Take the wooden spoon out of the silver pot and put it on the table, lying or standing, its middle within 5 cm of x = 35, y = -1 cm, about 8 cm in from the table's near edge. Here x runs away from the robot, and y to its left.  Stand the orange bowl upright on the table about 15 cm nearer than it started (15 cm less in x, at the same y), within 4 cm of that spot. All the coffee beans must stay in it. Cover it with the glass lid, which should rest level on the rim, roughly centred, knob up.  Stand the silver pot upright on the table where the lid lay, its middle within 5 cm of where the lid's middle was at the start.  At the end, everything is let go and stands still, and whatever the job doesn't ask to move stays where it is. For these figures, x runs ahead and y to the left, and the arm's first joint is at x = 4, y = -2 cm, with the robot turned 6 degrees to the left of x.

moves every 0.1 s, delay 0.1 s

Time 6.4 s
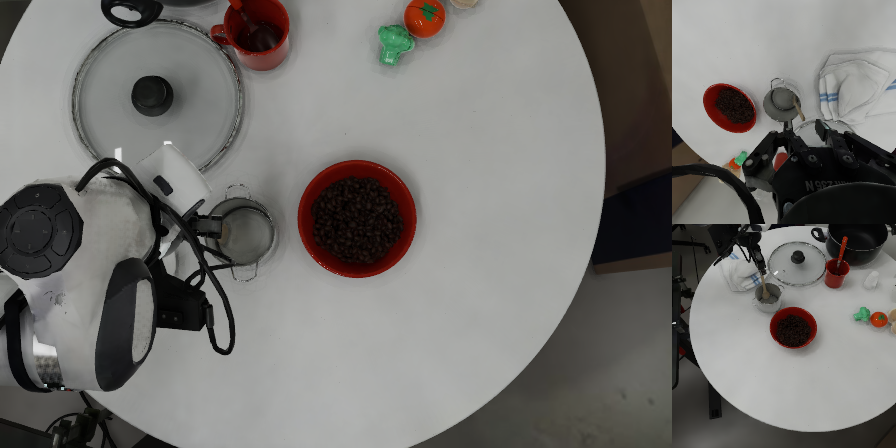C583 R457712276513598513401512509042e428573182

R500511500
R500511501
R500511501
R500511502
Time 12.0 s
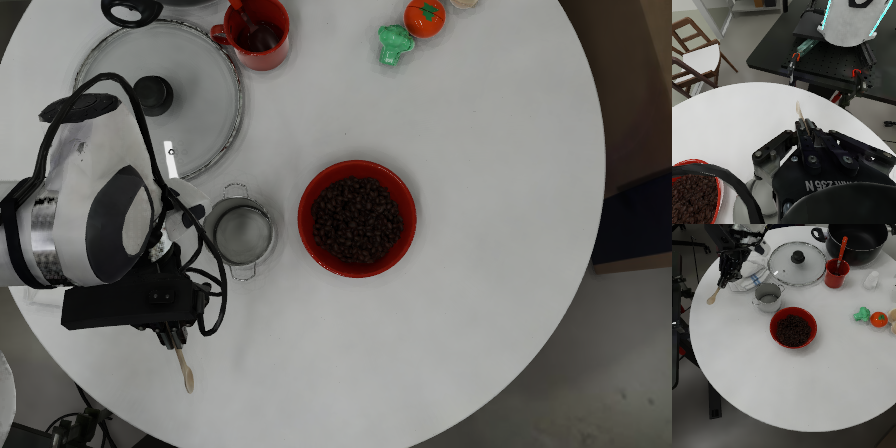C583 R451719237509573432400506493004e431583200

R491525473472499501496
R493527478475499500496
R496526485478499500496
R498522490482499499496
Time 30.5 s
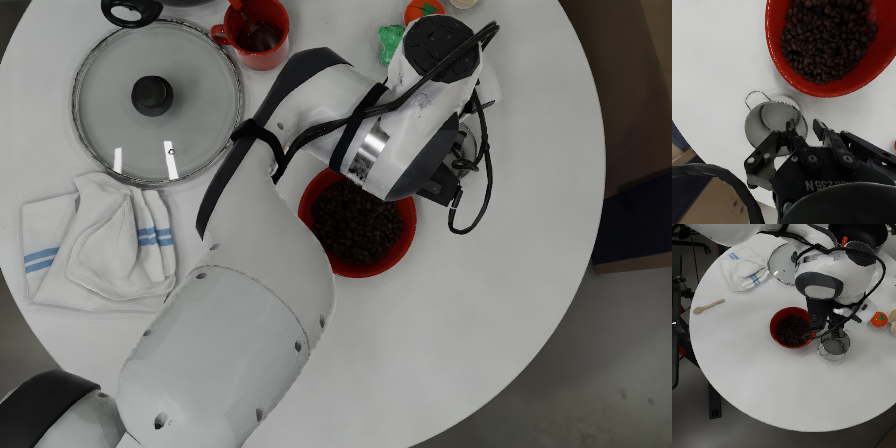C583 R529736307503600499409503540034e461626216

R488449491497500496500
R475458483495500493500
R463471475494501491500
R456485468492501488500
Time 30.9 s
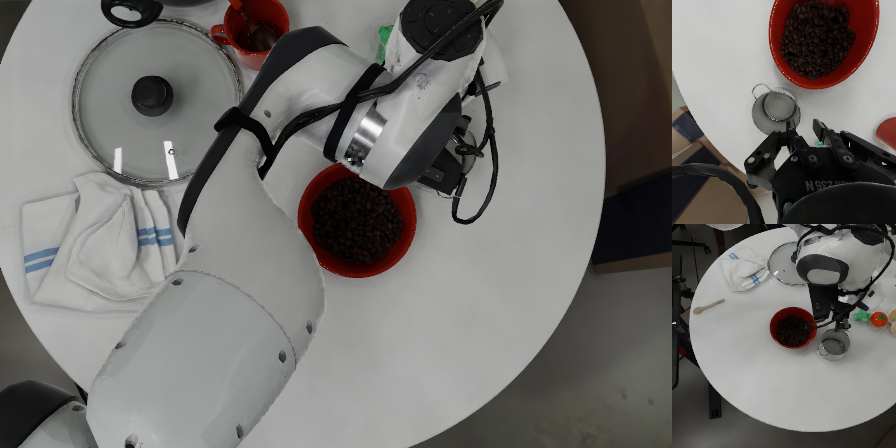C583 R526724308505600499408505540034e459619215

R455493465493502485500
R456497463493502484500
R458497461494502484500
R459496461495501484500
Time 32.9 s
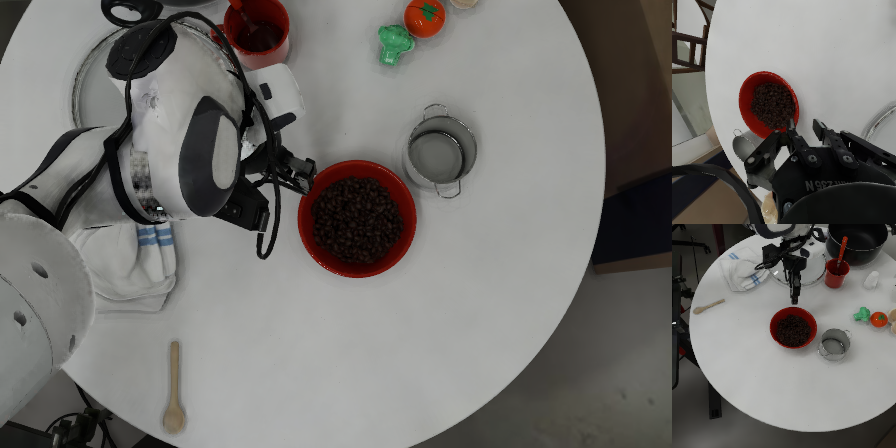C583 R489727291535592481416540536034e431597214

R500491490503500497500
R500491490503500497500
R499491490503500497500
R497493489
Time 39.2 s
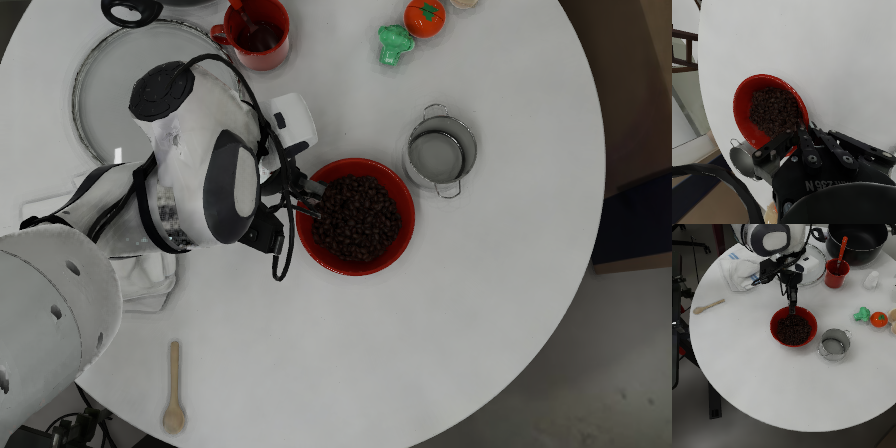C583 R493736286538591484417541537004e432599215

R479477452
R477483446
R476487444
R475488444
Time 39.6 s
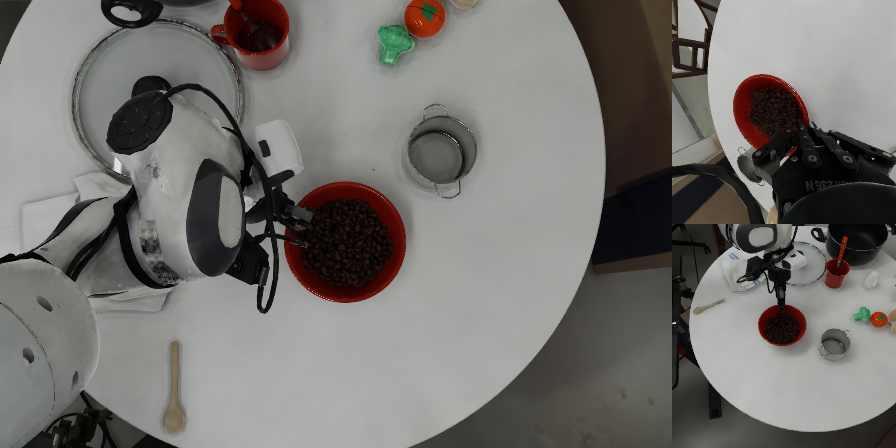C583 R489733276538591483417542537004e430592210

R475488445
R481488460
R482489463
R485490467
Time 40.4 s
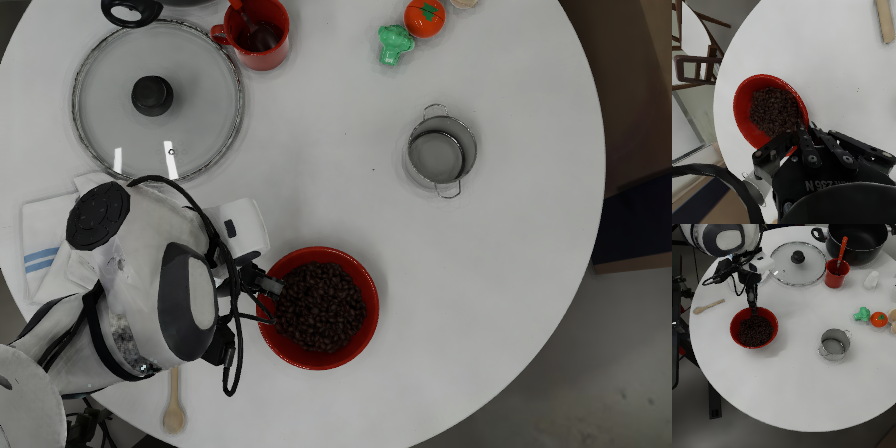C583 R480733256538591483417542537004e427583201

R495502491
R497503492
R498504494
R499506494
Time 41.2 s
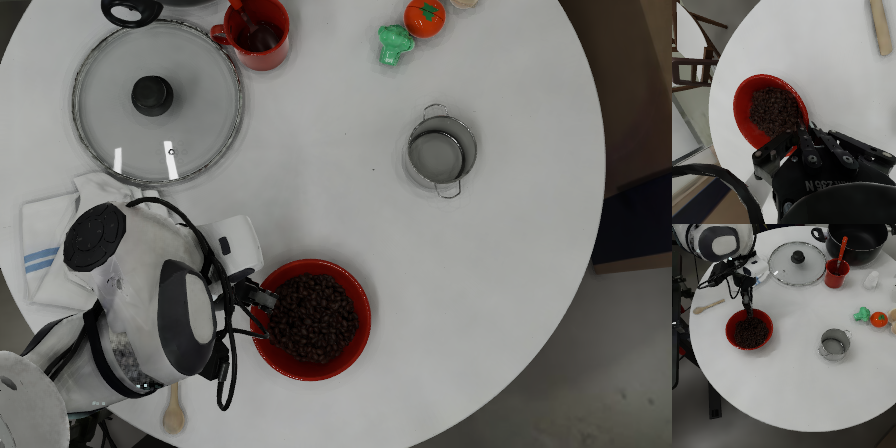C583 R478737252537591484417541537004e426584202

R501501498
R501501498
R501501498
R501501498
R501501498
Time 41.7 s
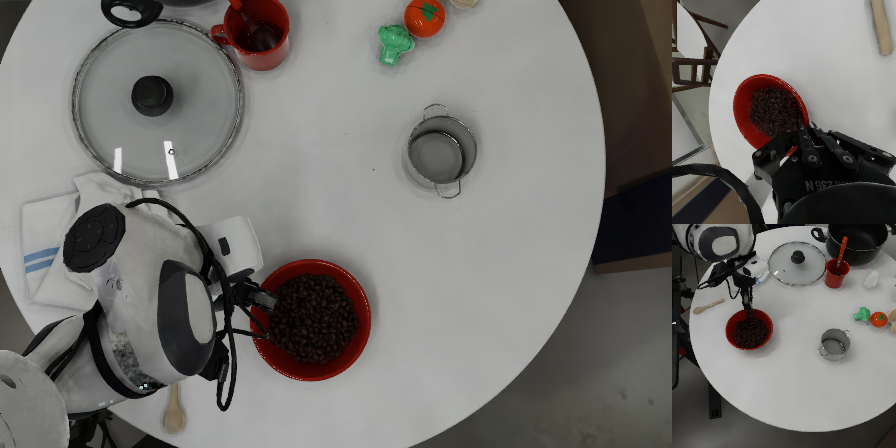C583 R478737252537591484417541537004e426584202

R501501498
R501501498
hold
R500501499499500500540
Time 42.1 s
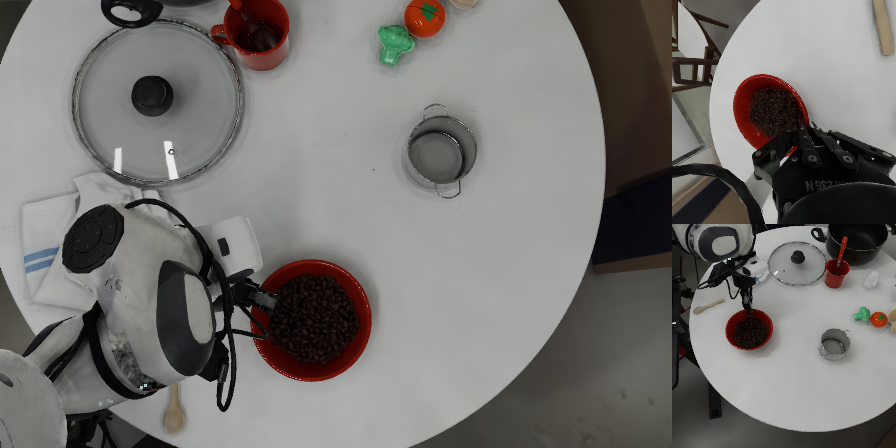C583 R478737252538591484417541537004e426584202

R500500499499500500540
R500500499499500500540
R499499500500500500540
R496484502500500500540
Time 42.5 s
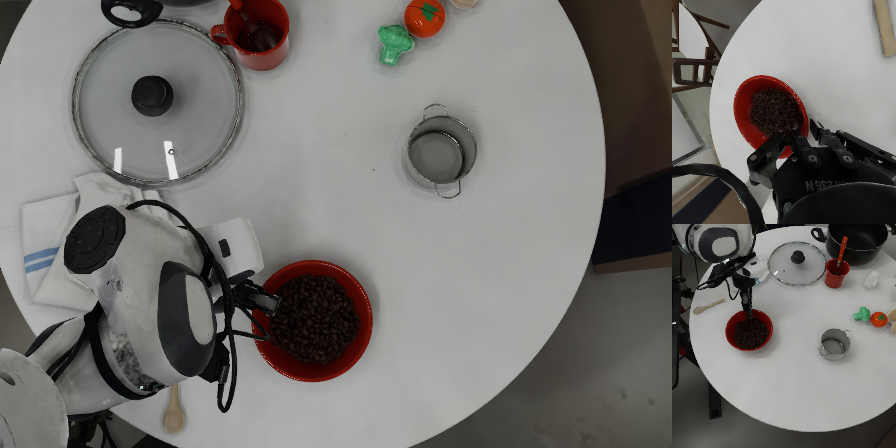C583 R478738251538591483417541537028e426584202

R493470504500500500532
R488458507500500502523
R485449509500501503515
R478453516501500505506
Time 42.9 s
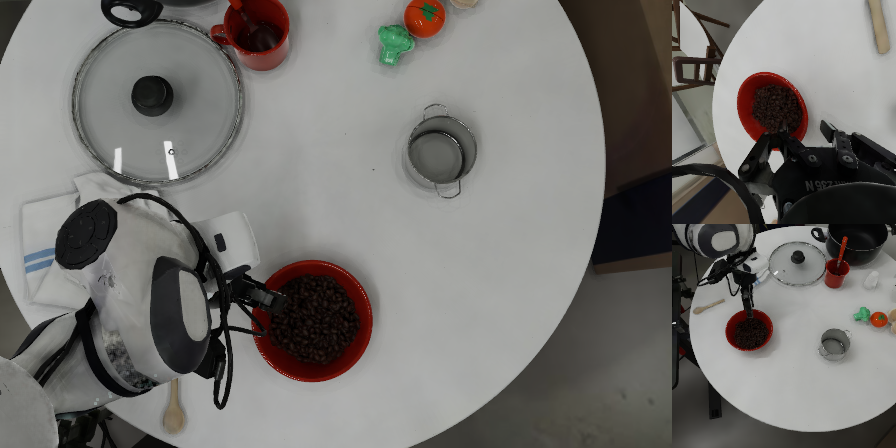C583 R478733254538591484417541537061e425582200

R473461522501500507500
R471475528500500508500
R471486533500500508500
R473493538500500508500
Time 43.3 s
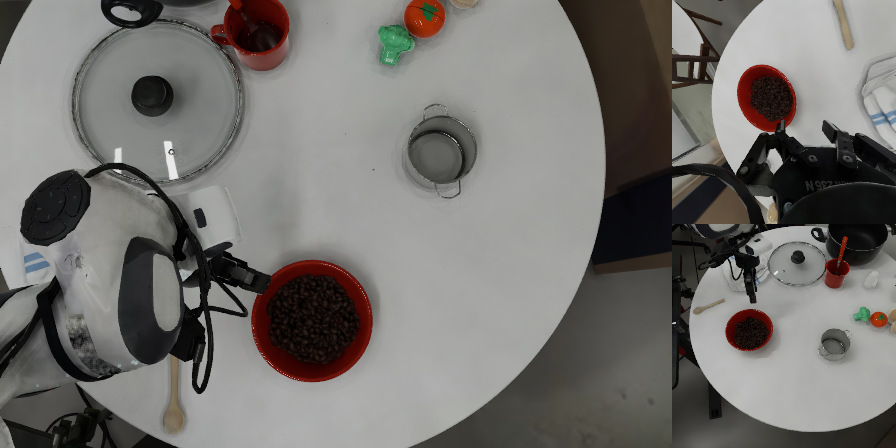C583 R471723262534593488415536539064e424578194

R475498540500500508500
R477502542500499508500
R479504543499499509500
R479505543499499509500
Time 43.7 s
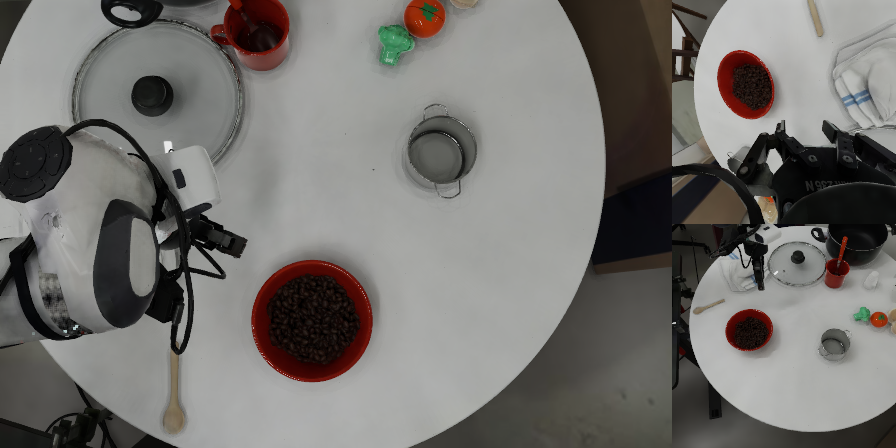C583 R463722273528596491413529540064e423580196

R479505544500500510500
R478505545500500510500
R478504545500500510500
R477504545500499510500
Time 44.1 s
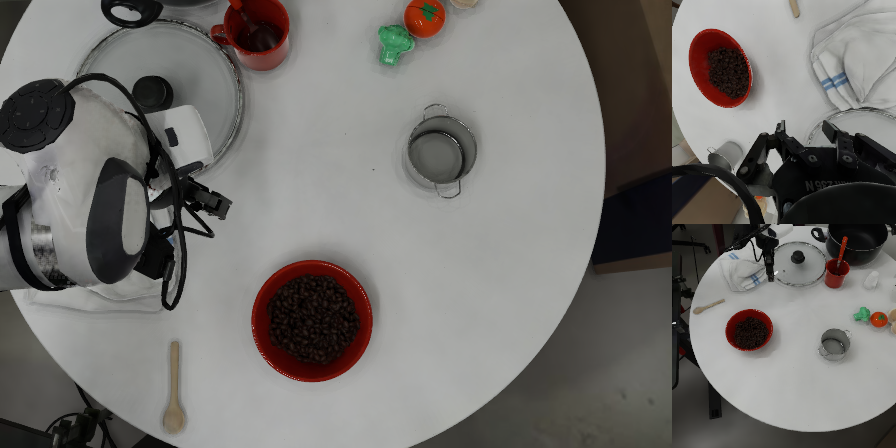C583 R457723286521598494411521541064e423584202

R476504546501499510500
R476504546501499510500
R475503546500499511500
R475503546500499511500
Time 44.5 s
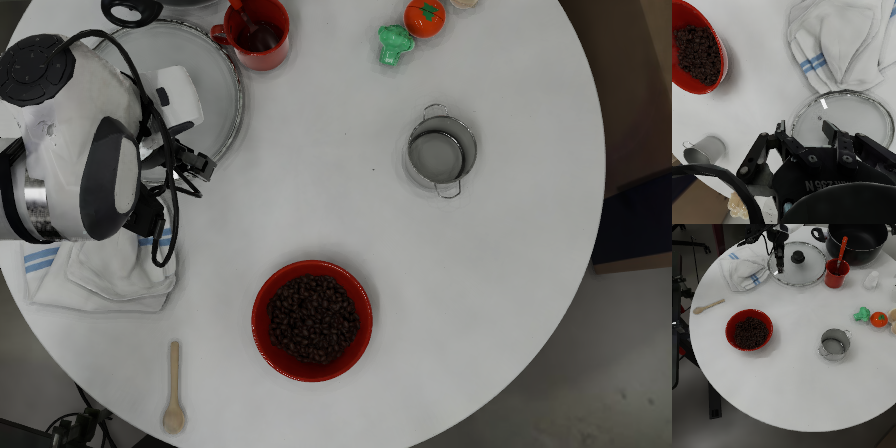C583 R451725298514599497410514541064e424589208

R475502547500499510500
R482502535500499508500
R483502533500499508500
R483501530500499508500
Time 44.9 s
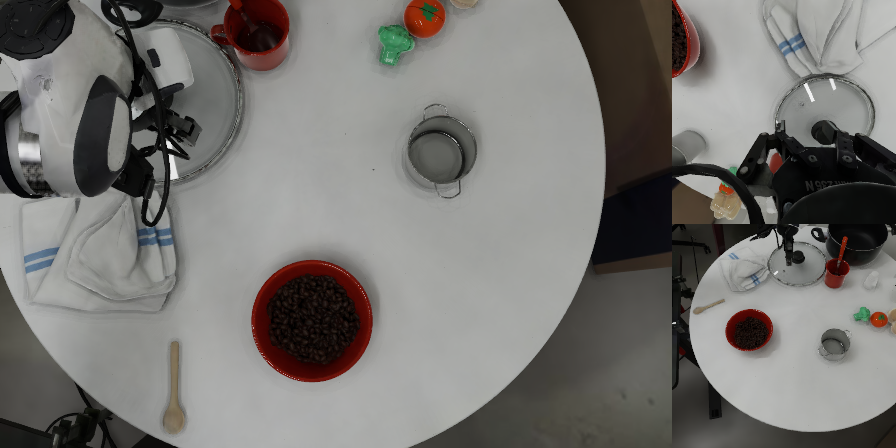C583 R445726310509600499409509541064e424594213

R483499530499499508500
R486498523499499507500
R487498520499499507500
R488498518499499506500
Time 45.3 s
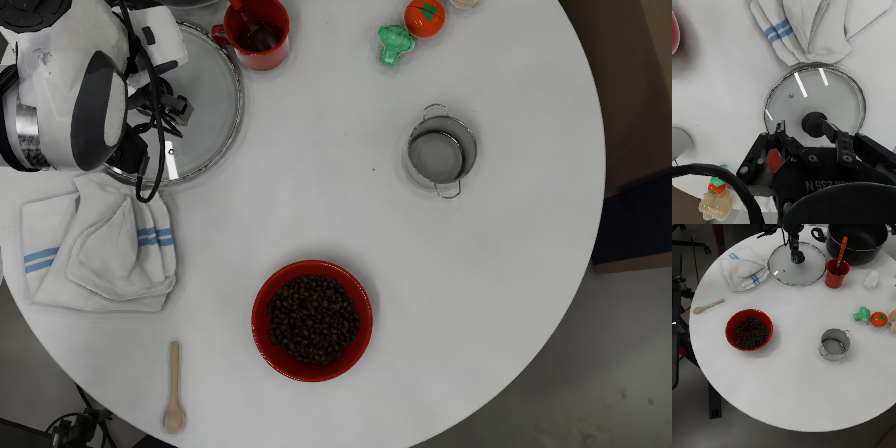C583 R442727317506600500409506541064e424599216

R489497517499499506500
R489497516499500506500
R489497514499500506500
R489497513499500506500
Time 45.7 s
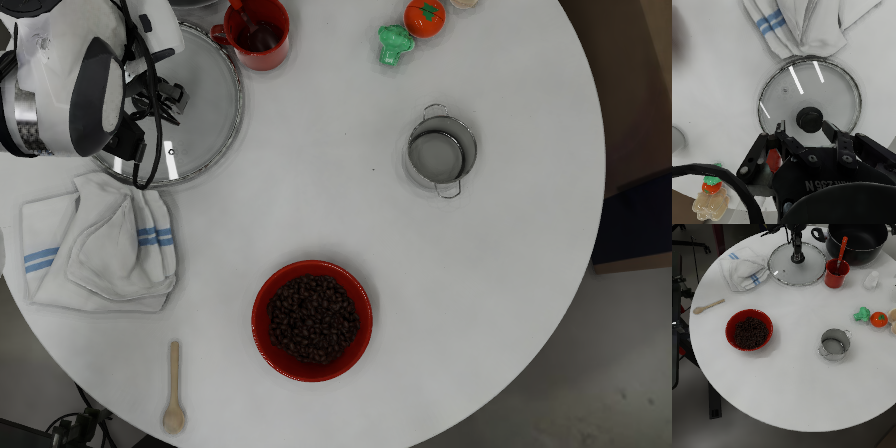C583 R441727321505600501409504541064e424601218

R489496513498499506500
R489496512498499506500
R491496510499499505500
R492496507499500505500
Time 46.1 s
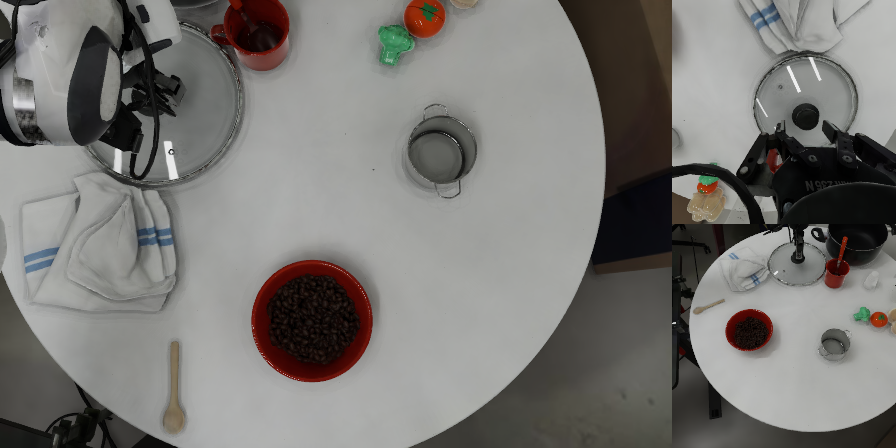C583 R440728323504600501409504541064e424603220

R493496505499500505500
R493495504499500505500
R493495504499500505500
R493495503499500505500
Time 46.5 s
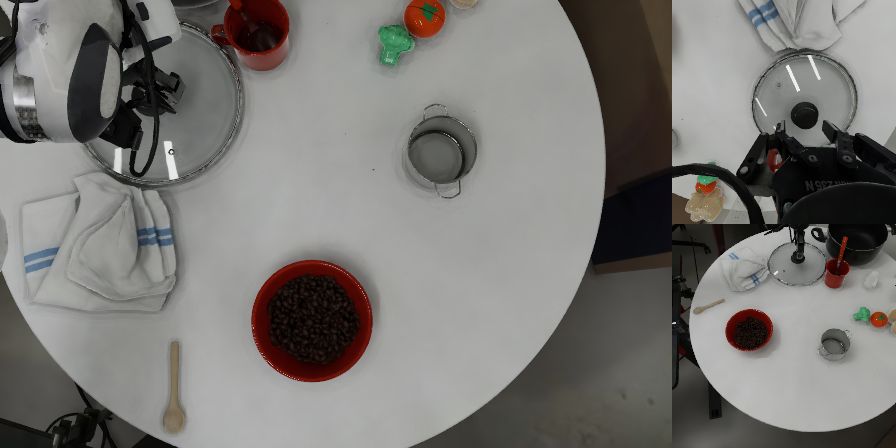C583 R439728324504600501409503541064e424604220

R495495503499499504500
R498497502499499503500
hold
hold
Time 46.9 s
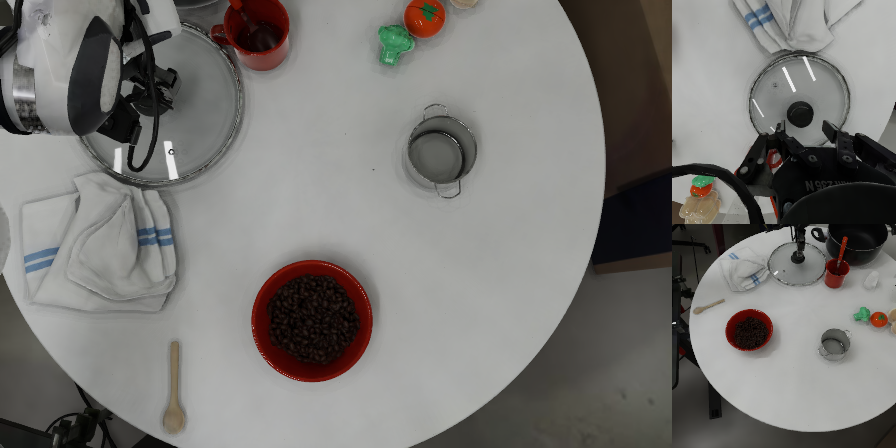C583 R438726325500600500409500541064e425604220

hold
hold
hold
hold
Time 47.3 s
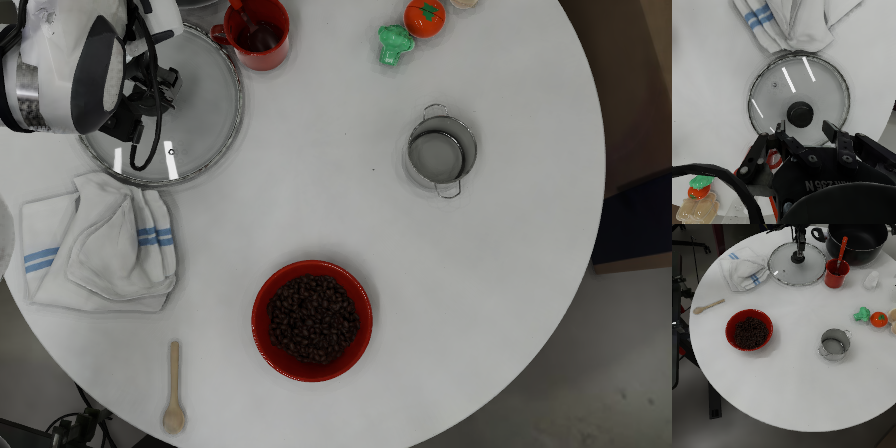C583 R438727325500600500409500541064e426605220

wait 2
R500502499
R499505499
R499508500
R499510500
R498511501
R498511503
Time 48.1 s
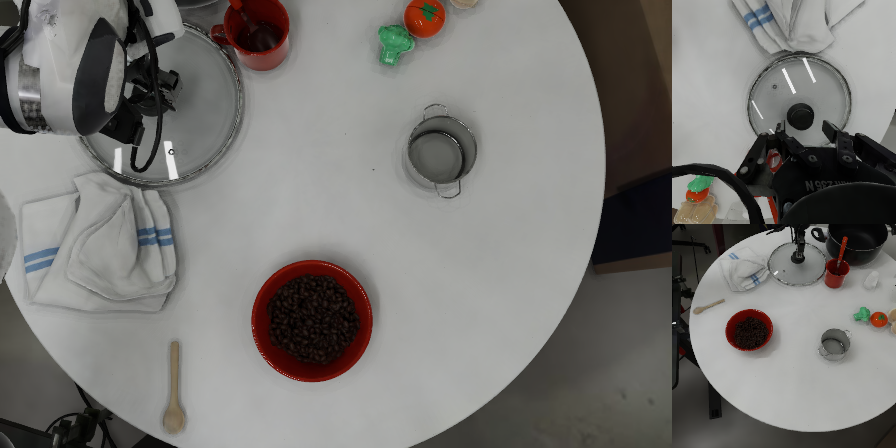C583 R438729324499600499409500541064e426605221

R498509504
R499510505
R499510505
R499511505
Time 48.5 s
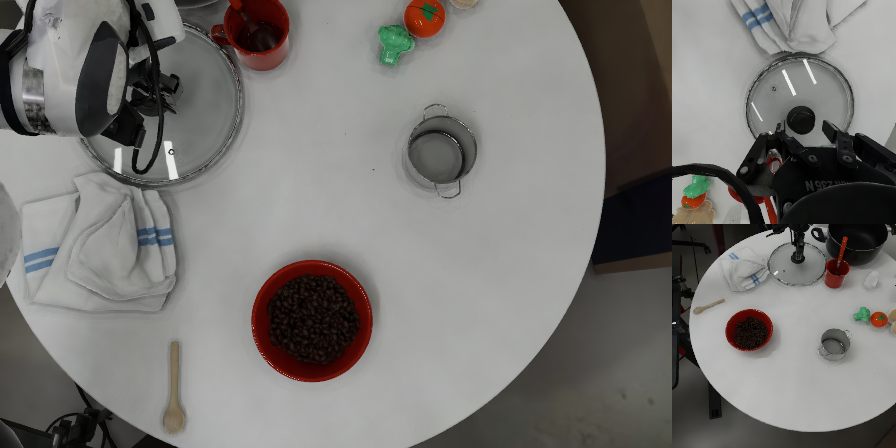C583 R437731324499600498409500541064e426607222

R499512506
R499512506
R500512507503500499500
R500510507503500499500
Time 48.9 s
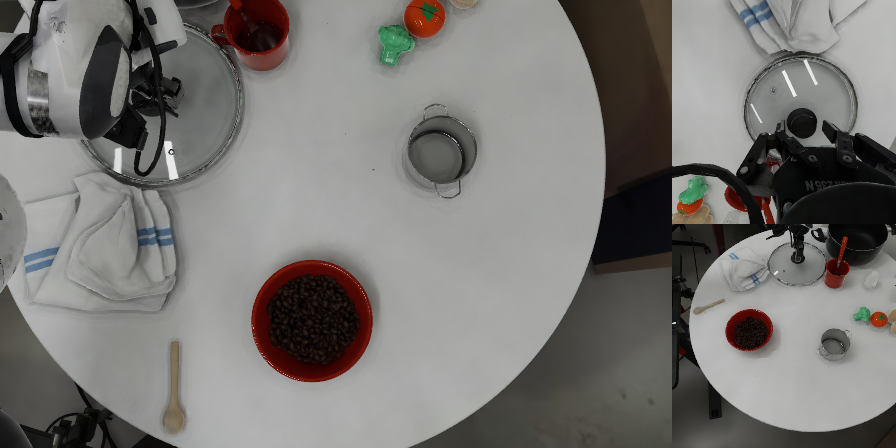C583 R437734323499600497409500541064e426608223

R500507507503500499500
R500504507503500499500
R500502506503500499500
R500502506503500499500
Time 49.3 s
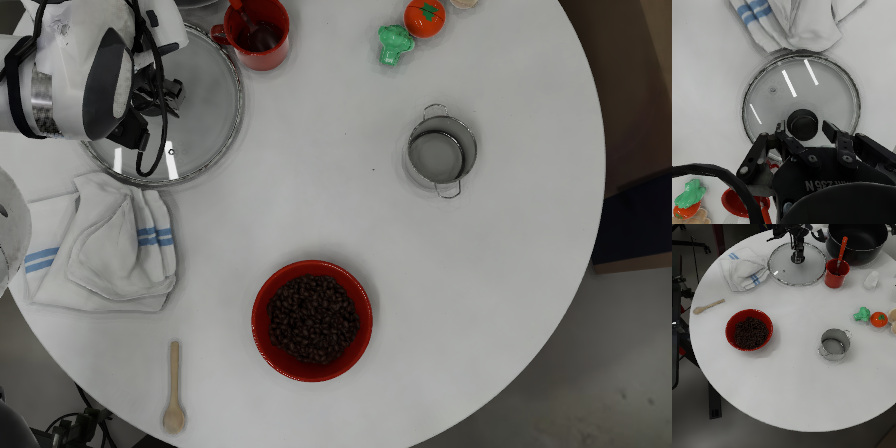C583 R437736324499600497409500541064e426609223

R500502504
R499502502
hold
hold
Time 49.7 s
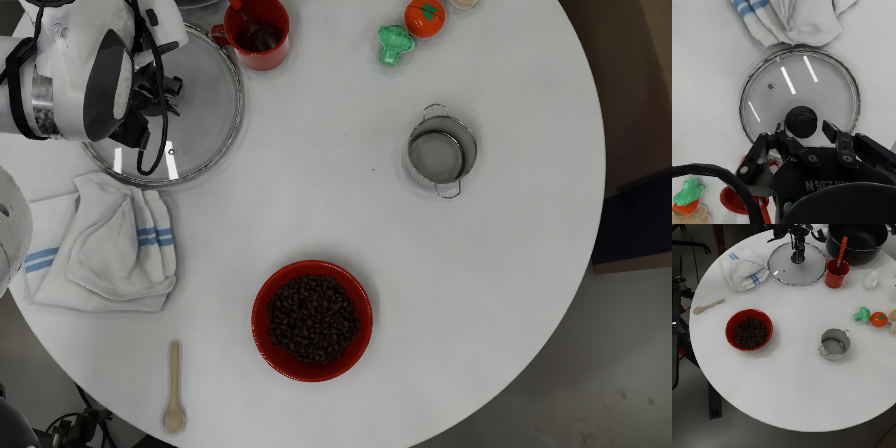C583 R437736325499600500409499540064e426610223

hold
R502499499
R502499498
R502500498
R502499498
R502499498
R501500498
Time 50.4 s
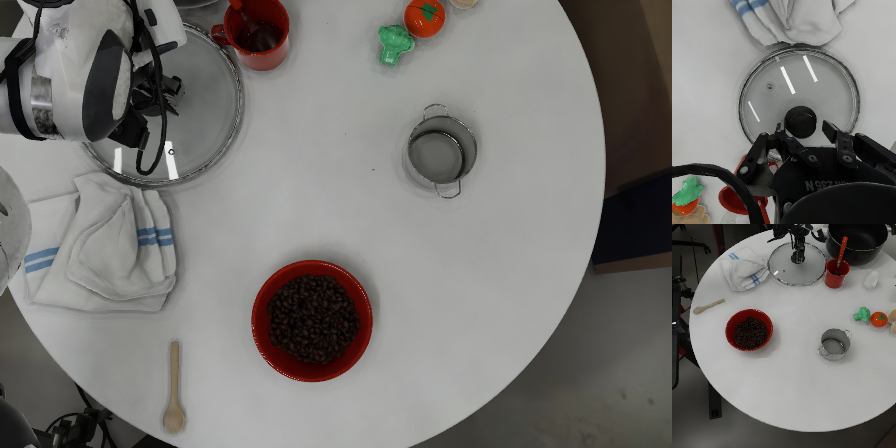C583 R437736325499600500409500540064e426610224

R501499499
R500499499
R500499499500500500460
R500499499500500500460
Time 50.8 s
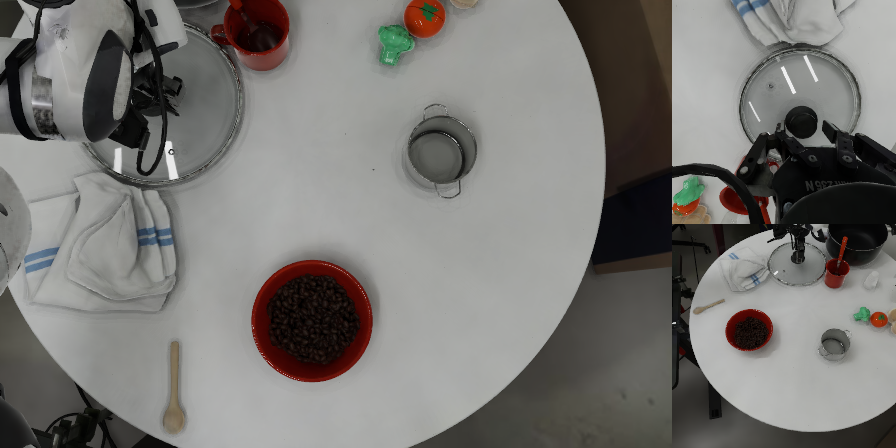C583 R437736325500600500409500541063e426610224

R500499499500500500460
R500498499500500500460
R499498499500500500460
R499498499500500500460
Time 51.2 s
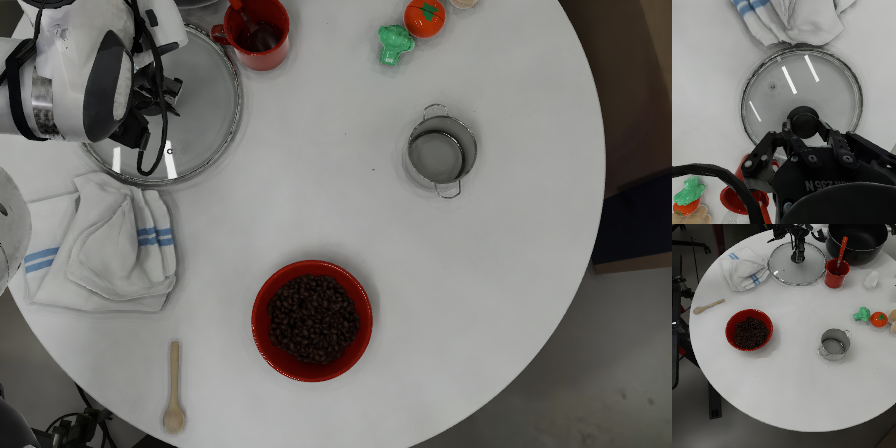C583 R437736325500600500409500541046e426610224

R500492501493500503460
R500486502486500506490
R500480499486500506490
R500479501491500506490
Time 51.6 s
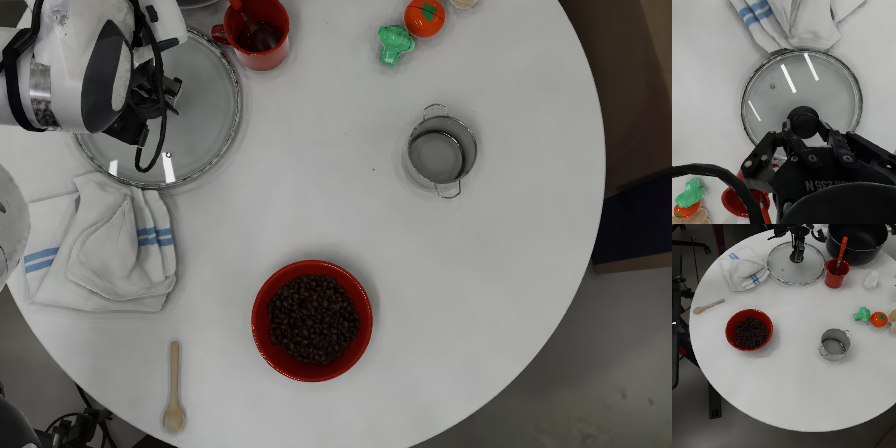C583 R437735323499600493409502541046e426610224

R499481498496500505490
R499482492497500505490
R504478482498499505490
R509472473498499505490
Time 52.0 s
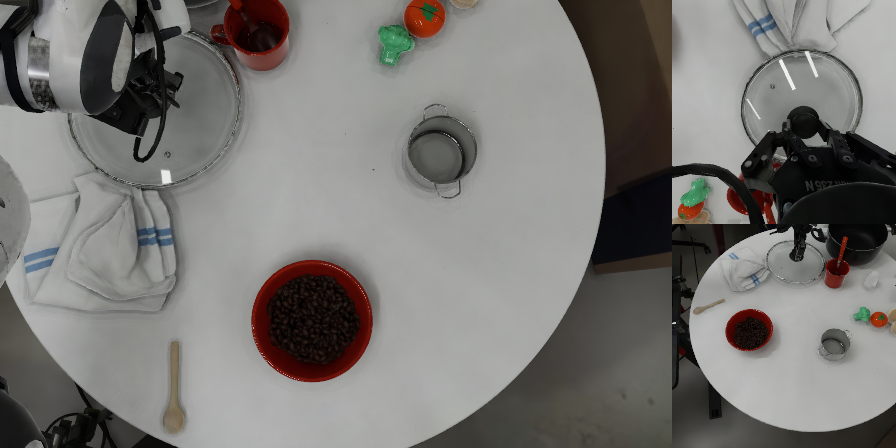C583 R438732323498599489409503541046e426610224

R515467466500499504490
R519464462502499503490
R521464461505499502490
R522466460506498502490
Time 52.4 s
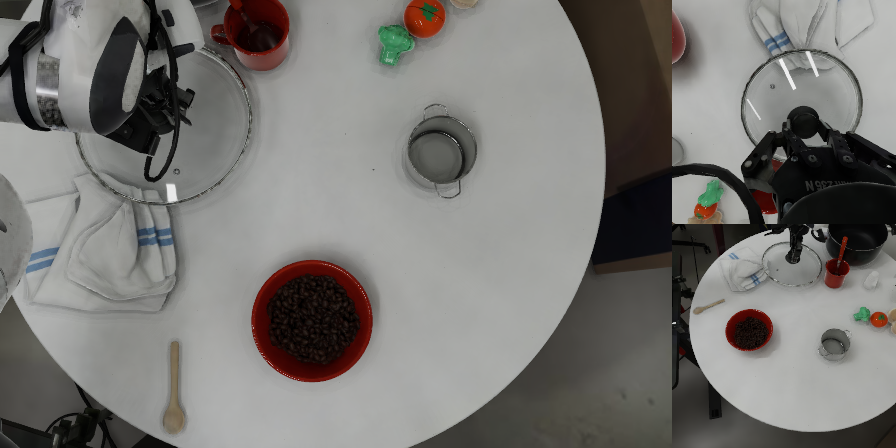C583 R443727315498599488409503542046e428603219

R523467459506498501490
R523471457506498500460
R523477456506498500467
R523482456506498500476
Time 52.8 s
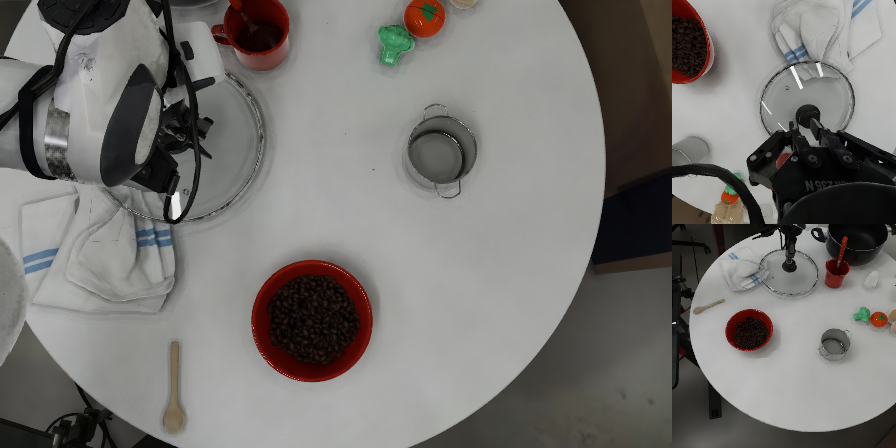C583 R451719305499600494410502543022e429592209

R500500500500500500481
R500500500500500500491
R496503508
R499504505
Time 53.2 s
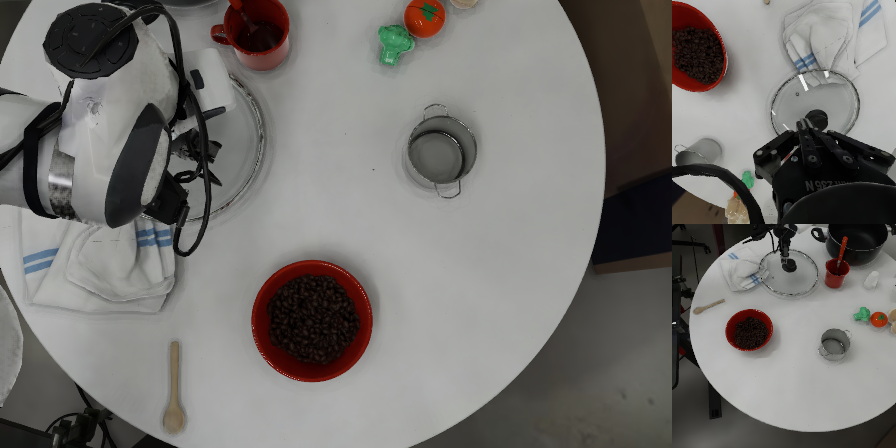C583 R454716299500600497410501543000e429586204

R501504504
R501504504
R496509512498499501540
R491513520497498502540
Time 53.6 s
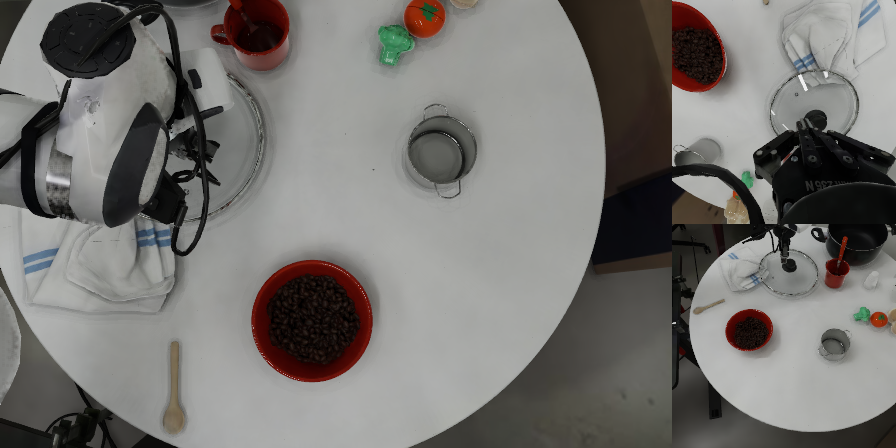C583 R453716300500600497410502543002e429587205

R487516525496498503540
R485516526496498504540
R486514524496498504540
R489509518496499504535
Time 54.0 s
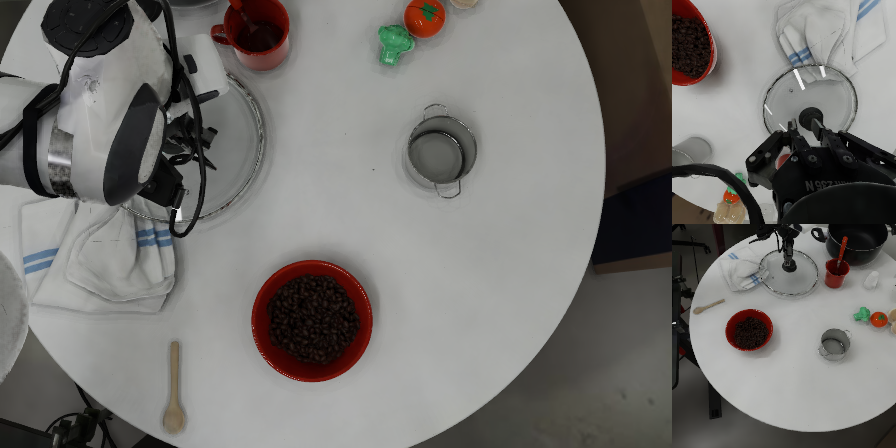C583 R451720305499600495409501541033e430591209

R490507515497500503527
R491505514497500503518
R490504513497500503509
R490504512497500503500
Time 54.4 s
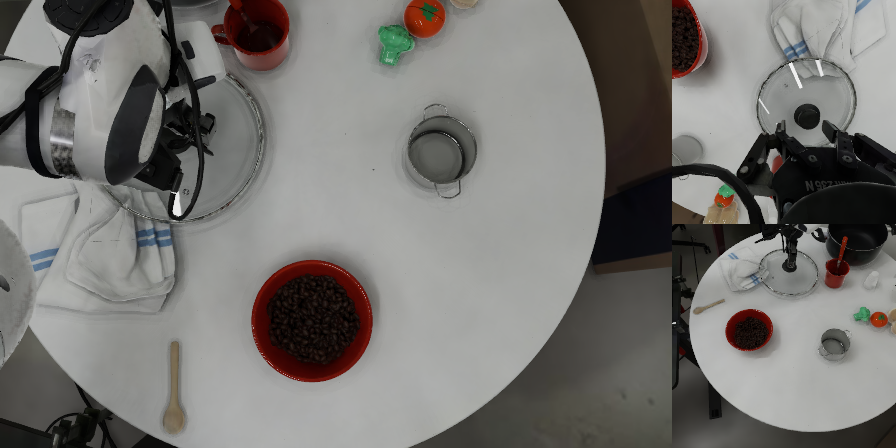C583 R449723308499600494409501540064e430595212

R490504512498500503500
R490505512498500503500
R491504510498500503500
R492503508498501503500
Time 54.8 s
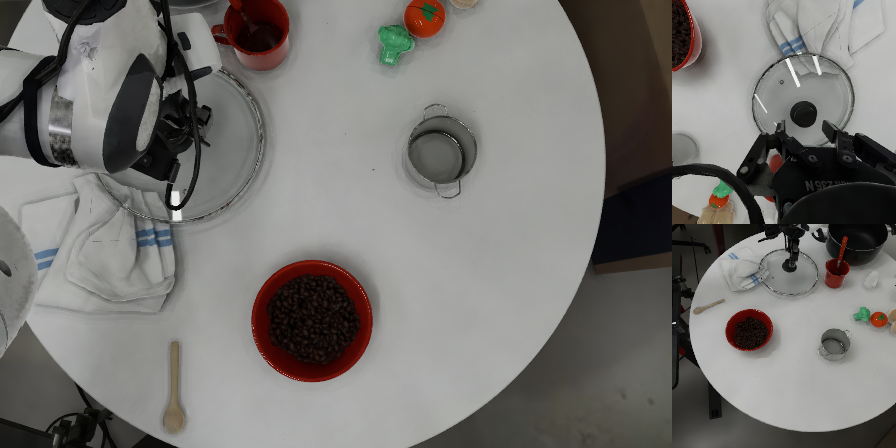C583 R448724311498600493408501540064e430597214

R493501506498501503500
R494500504498501503500
R494499503498501503500
R494499503498501503500
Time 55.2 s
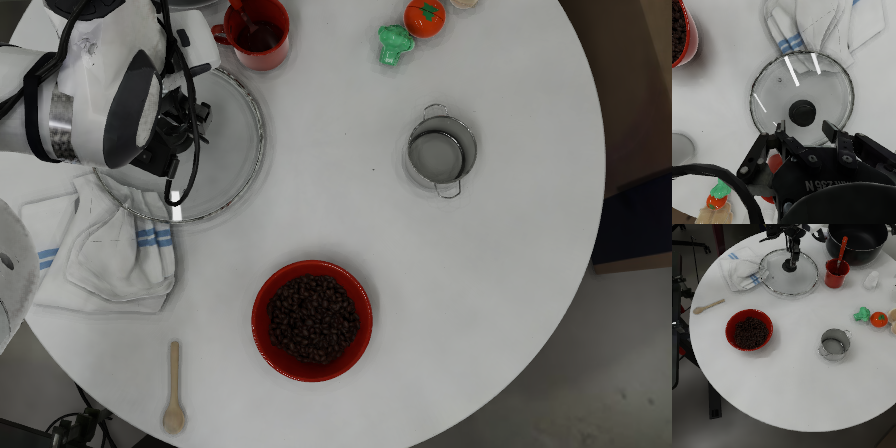C583 R447725311498600493408501540064e430598215

R495499503498500503500
R497500503
R499501502
hold
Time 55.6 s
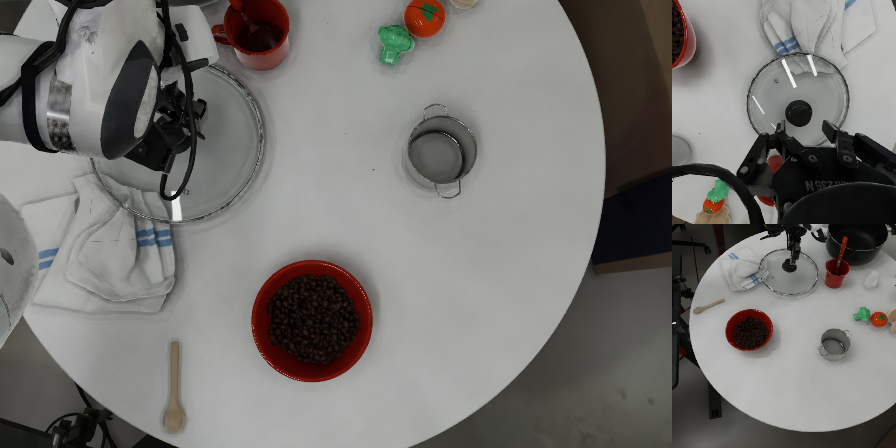C583 R446724312496600491409500541064e430599216

hold
hold
hold
hold
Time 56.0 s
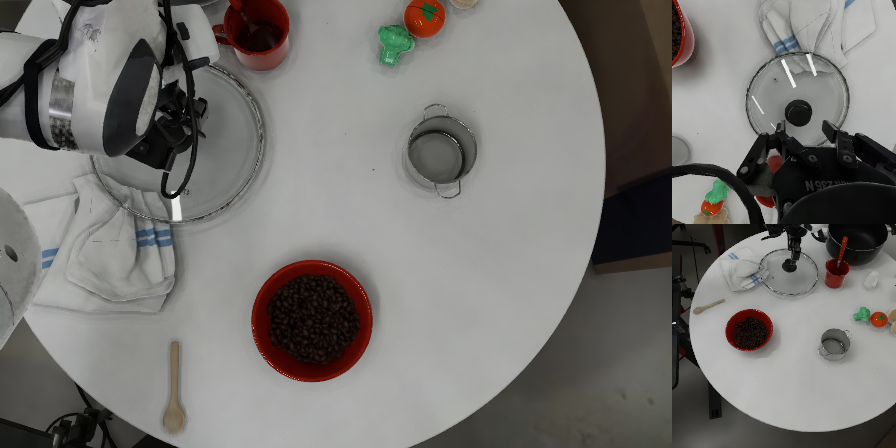C583 R446725313495600491409499541064e430599216

hold
hold
hold
hold
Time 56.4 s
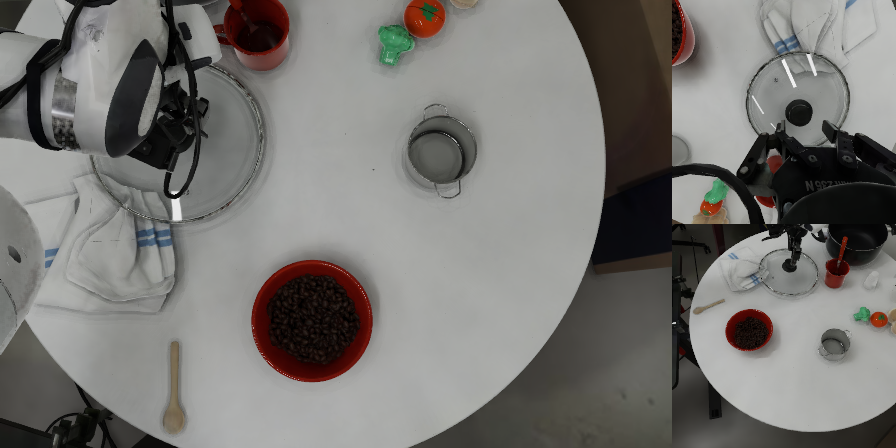C583 R446725312495599491408499540064e430599216

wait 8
R500502499
R500505498
R500508498
R500511498
R500513499
R500515500
R501514501
R501515502
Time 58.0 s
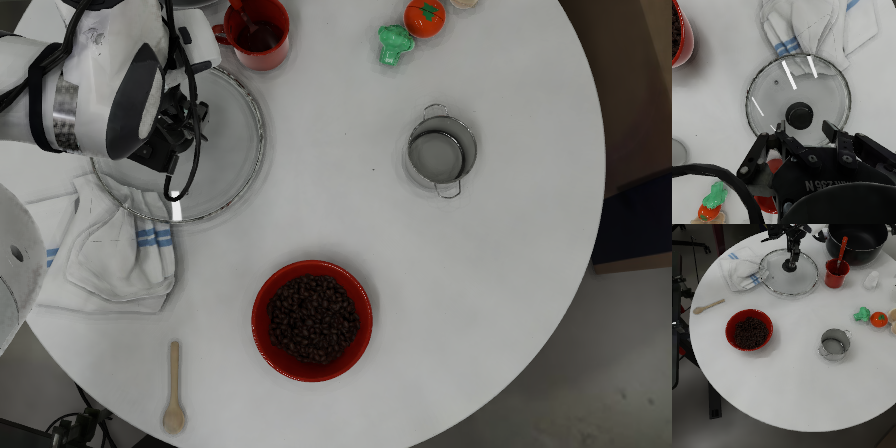C583 R446726311495599490408499540064e430600216

R501515503
R501516503
R501517504503501499500
R501518505503501499500
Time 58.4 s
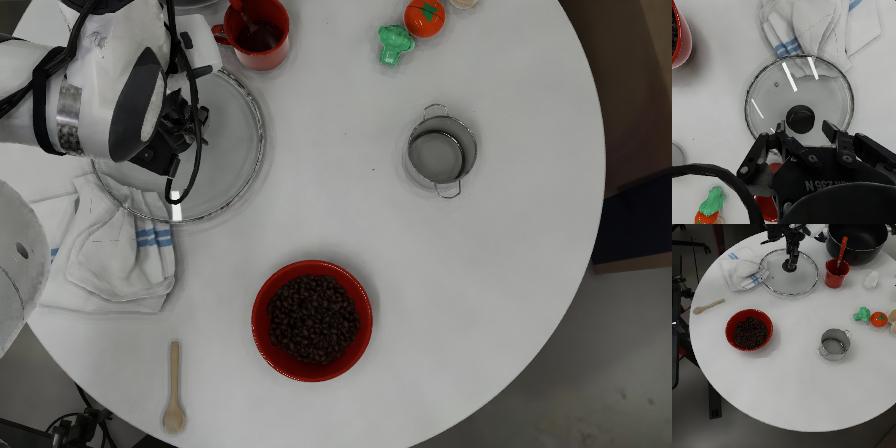C583 R445729310495599489408500540064e430601217

R501518505503501499500
R501516505503500499500
R502513505503500499500
R502510506503500499500
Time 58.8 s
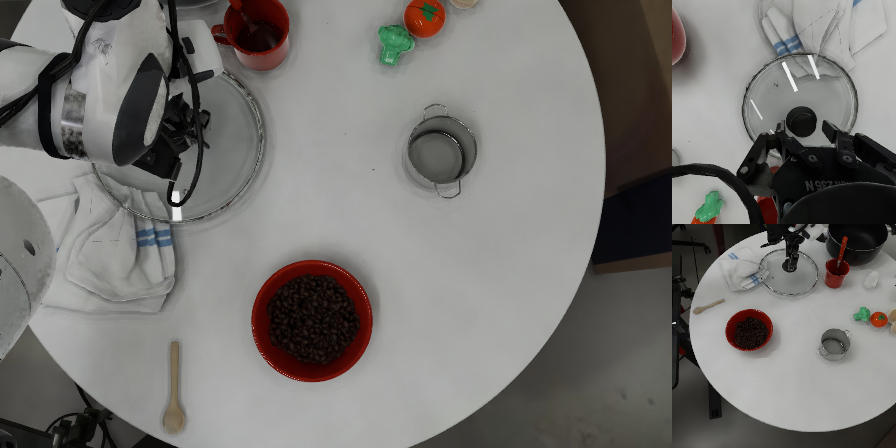C583 R445732310495599489408499540064e431602218

R502508506503500499500
R502507506503500499500
R502507506503500499500
R501507504
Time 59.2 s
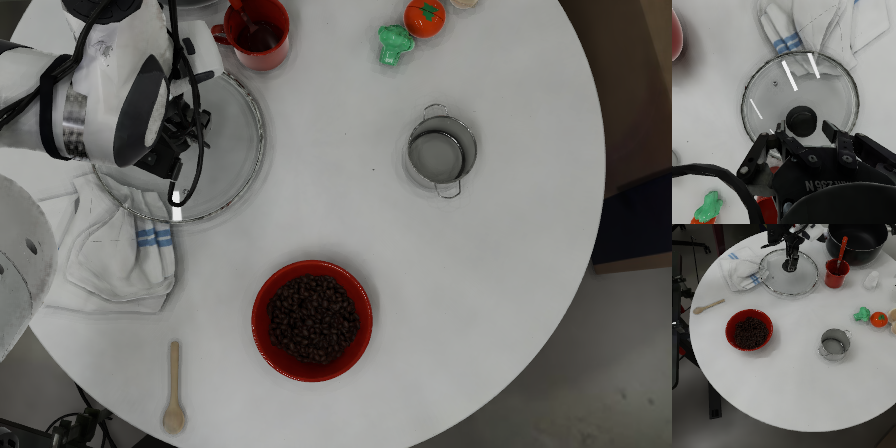C583 R445732311495599490408499540064e431603218

R501506502
R501503501
hold
hold
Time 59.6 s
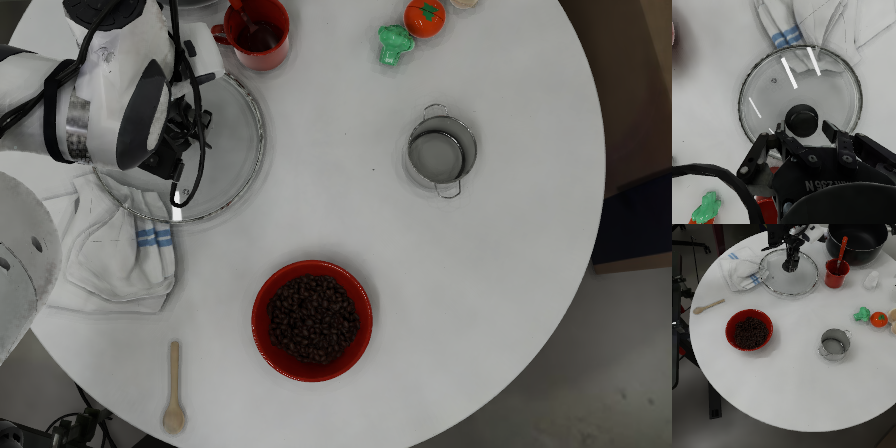C583 R446734312495600492408499540064e431603219

hold
R501498499
hold
hold
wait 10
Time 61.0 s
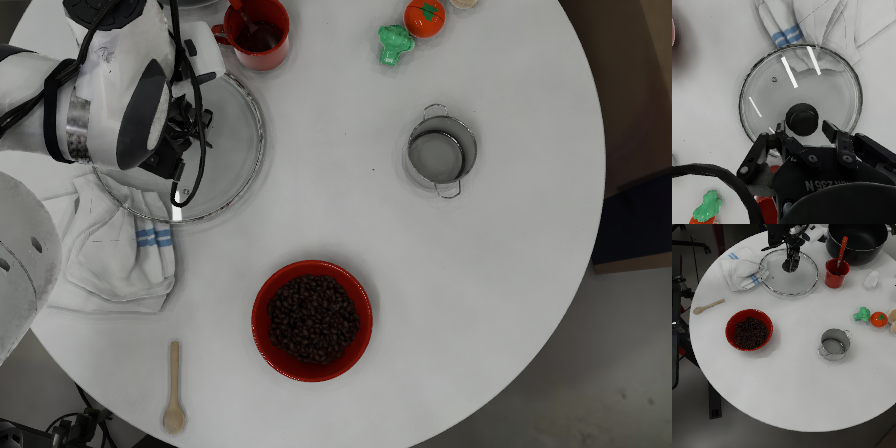C583 R446734312495600492408499540064e431603219

hold
R499498496500501499500
R498496493
R498496494
R499497497
R499498499
